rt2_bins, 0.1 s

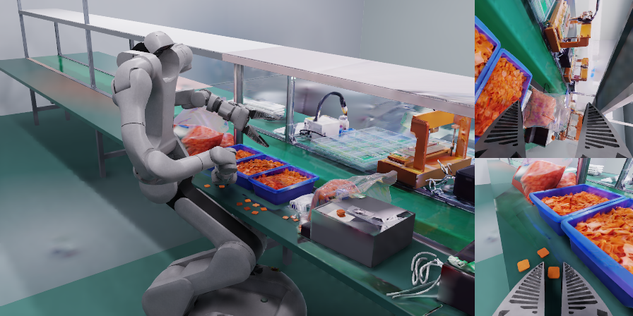R 166 198 18, -35 71 -61, 90 44 0, 31. L 371 246 257, 94 -3 -34, 34 1 94, 119. Camera 908 -1672 869, -32 88 -34, 94 34 0

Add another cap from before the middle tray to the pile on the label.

0 128 128 127 128 128 128 199 128 128 128 128 128 128 2
